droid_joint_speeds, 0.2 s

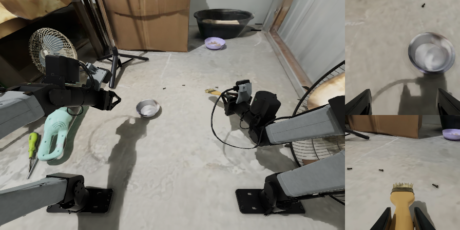R joints 8 85 18 58 -11 -2, 374 -223 131, 93 33 -17, 34 -94 1, 22. L joints -5 63 46 -27 12 11, 319 243 173, 69 -28 -67, -38 -93 -1, 62. Camera -80 -1 545, 64 1 -77, 1 -100 -1

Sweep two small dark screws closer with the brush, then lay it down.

[0.01, 0.00, 0.00, -0.01, 0.01, 0.00, 1.00, 0.00, 0.00, 0.00, 0.00, 0.00, 0.00, 0.37]
